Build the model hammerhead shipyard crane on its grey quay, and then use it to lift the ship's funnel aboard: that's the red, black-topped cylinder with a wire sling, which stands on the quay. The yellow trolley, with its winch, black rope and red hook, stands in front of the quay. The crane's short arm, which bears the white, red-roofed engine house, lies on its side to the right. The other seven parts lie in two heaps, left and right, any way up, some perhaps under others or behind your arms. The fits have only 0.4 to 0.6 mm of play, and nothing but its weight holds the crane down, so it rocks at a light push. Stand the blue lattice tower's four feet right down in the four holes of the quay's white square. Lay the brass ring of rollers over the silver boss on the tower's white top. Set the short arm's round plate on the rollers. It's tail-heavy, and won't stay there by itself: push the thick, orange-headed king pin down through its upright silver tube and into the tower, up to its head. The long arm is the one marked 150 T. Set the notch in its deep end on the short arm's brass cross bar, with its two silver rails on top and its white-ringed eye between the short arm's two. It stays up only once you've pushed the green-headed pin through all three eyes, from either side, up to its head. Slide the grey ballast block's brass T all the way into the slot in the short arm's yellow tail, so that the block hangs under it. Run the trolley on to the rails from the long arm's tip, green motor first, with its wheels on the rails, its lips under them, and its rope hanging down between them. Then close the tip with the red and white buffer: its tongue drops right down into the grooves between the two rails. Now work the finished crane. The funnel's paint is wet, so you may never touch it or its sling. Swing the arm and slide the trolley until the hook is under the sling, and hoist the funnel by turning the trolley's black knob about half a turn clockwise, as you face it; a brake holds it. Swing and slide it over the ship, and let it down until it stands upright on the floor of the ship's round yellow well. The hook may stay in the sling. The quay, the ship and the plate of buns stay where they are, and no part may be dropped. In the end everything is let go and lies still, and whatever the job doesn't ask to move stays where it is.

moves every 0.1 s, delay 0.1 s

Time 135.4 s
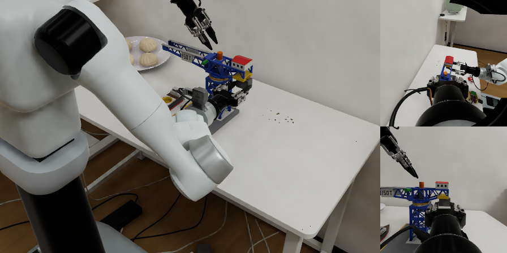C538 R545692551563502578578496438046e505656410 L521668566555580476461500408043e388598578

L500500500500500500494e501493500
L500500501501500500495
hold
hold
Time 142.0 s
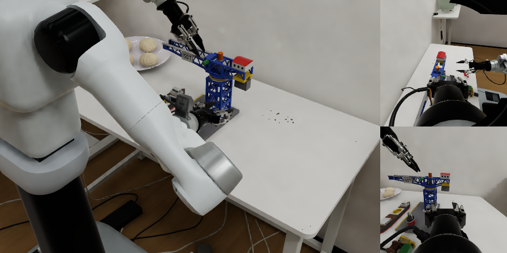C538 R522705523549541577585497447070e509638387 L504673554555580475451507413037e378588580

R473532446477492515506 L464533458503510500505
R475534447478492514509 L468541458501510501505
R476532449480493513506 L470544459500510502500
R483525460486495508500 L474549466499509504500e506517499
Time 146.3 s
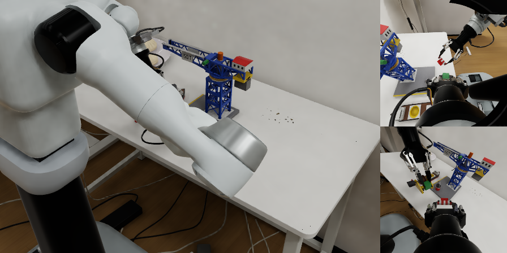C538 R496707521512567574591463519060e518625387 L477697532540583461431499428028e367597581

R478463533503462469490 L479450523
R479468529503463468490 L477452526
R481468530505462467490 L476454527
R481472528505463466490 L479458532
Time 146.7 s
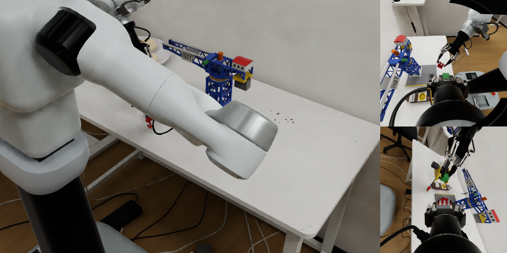C538 R488697531500562579550432553060e523622394 L467682541540583461431499428028e354589580

R484473528506464465490 L481462537
R483474528508464464490 L486470547501498499490
R485475528509466463490e507500520 L490477555501497499490
R483477527509466463490e506502521 L495486560501497499490
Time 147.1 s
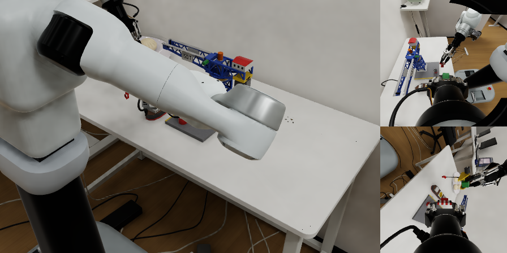C538 R481689541489558581478419554060e527620402 L460670558540583461431499427028e344584578

R482476528510466464490 L500491565501496499490e501506501
R483476528511468463490 L505497565501495499490e510511503
R483476529512468462490 L511500563500495498490
R480475531513468462490 L517503560500496499490
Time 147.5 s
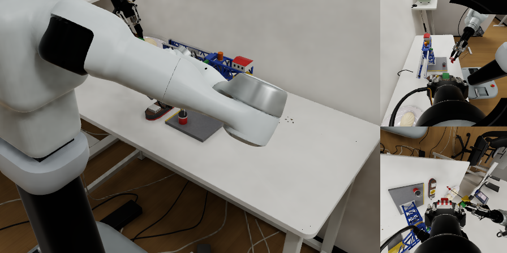C538 R474681551479555581420443518060e530619412 L460670582543583463435500424028e348585579

R481475533514469462490 L523505560500496499490
R478475534515469462490 L529503547500497499490
R477474536515469462490e504495541 L531503537501497499490
R476474539516470462490e502493545 L529499519e530512501
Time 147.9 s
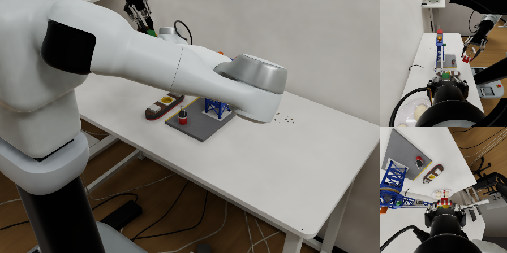C538 R466673563473553580405497469060e532616427 L470673601544583465438500422028e361589581

R475473541517471463490 L524498507e520510500
R479481531513478472490 L516497500
R485485523509485481490 L509496498
R492492511504493491490 L504495499
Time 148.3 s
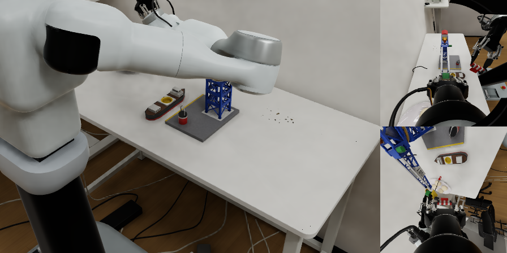C538 R459666576468550580428542445060e533612441 L475673603544583466438501421028e368591581

R496494505502498497490 L504495499
R498497501 L504496499
R498498500 L504495499
R498498500 L504495499
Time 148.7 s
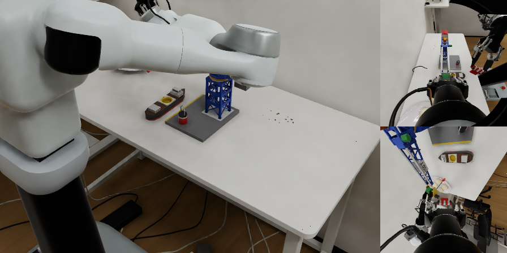C538 R459666577468550580429543445060e533611443 L476673602545583466438501421028e368591581

R498498500 L503496500
R499498500 L502498500
hold
hold
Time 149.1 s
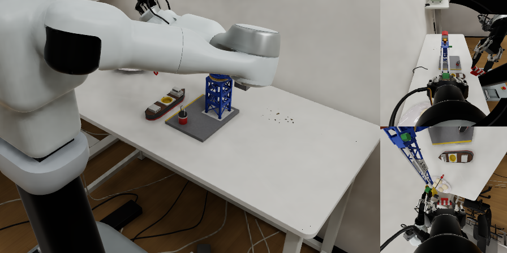C538 R458665577468550580429543445060e533611443 L476673602545582466438501421028e368591581

hold
hold
hold
hold
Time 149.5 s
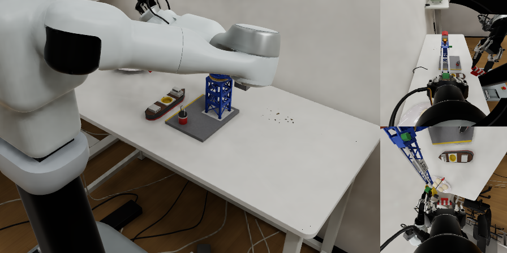C538 R458665577468550580429543445060e533611443 L476672602545582466438501421028e368591581

hold
hold
hold
hold
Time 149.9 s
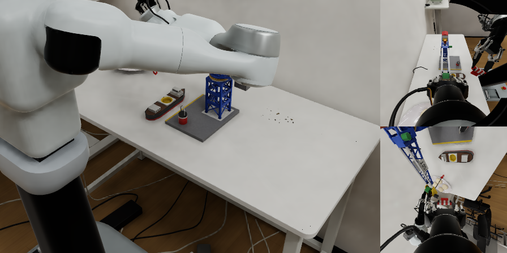C538 R458665577468550580429543445060e533611443 L476672602545582466438501421028e368591581

hold
hold
hold
hold
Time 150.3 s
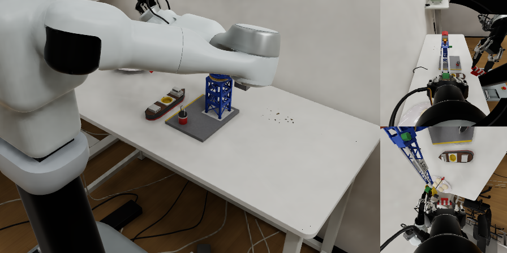C538 R458665577468550580429543445060e533611443 L476672602545582466438501421028e368591581

hold
hold
hold
hold
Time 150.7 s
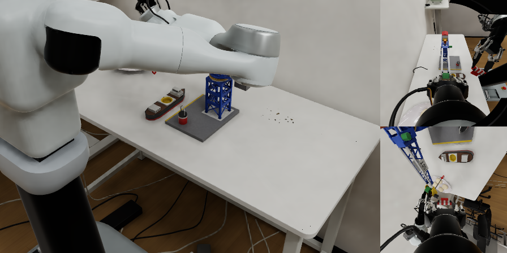C538 R458665577468550580429543445060e533611443 L476672602545582466438501421028e368591581

hold
hold
hold
hold
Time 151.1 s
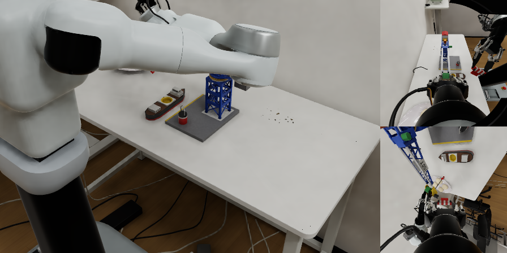C538 R458665577468550580429543445060e533611443 L476672602545582466438501421028e368591581

hold
hold
hold
hold
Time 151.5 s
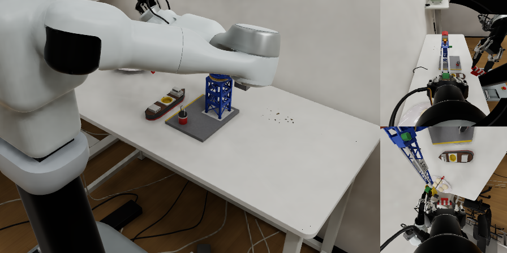C538 R458665577468550580429543445060e533611443 L476672602545582466438501421028e368591581

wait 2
L502501498499499500490
L504501496498498499490
L504502495
L502503495
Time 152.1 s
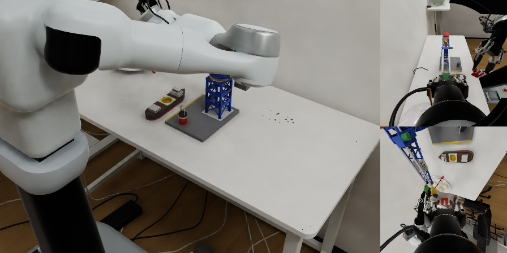C538 R458665577468550580429543445060e533611443 L478672601547581465439501420028e368592581

L502502496
L503501496
L502501496
L501501497
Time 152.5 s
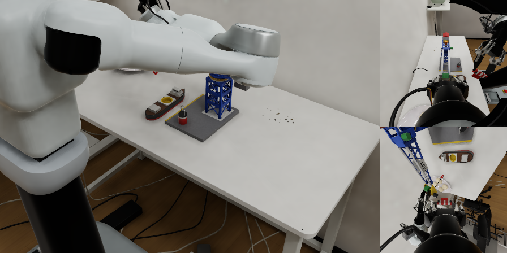C538 R458665577468550580429543445060e533611443 L479672601547581465440501420028e368592581

L500501498
L500501498
L500502498
hold
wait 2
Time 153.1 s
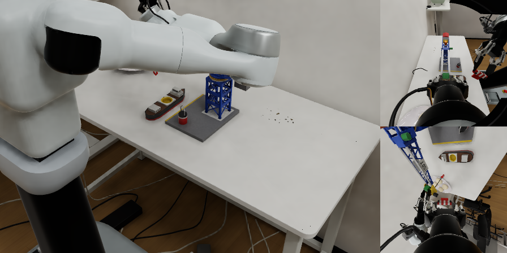C538 R458665577468550580429543445060e533611443 L479673600547581465440500420028e370592581

hold
L508500494500500500508
L516500487
L521499482
L520500483
L517500486
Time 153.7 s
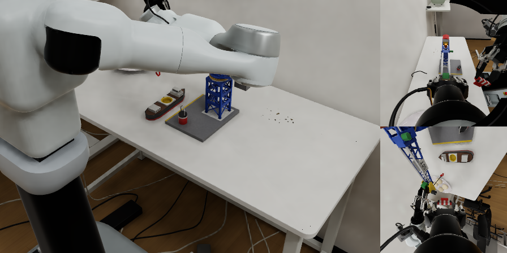C538 R458665577468550580429543445060e533611443 L486673595547581465440500420028e372592581

L515500487
L512500491
L509500492
L504500497
